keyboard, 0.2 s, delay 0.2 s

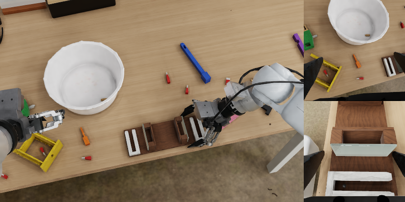R 93 1001 404, -69 71 -16, -22 0 98, 95. L -246 775 357, 17 77 61, 97 -24 4, 101. Camera 1010, 0 89 45, 100 0 0

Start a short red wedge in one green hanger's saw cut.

R> d7 r7 w2
